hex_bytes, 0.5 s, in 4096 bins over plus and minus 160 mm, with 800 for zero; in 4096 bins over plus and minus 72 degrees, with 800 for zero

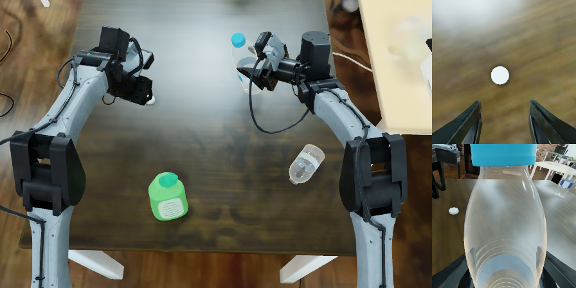R 84 726 609, -83 26 50, 45 -22 86, 60. L -196 804 561, 21 91 37, 93 -6 -37, 49. Camera 883, 1 89 45, 100 -1 0

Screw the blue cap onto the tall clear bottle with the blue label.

5A8A613CA8558CA9007DB7FD7FF7FE8098078067E5
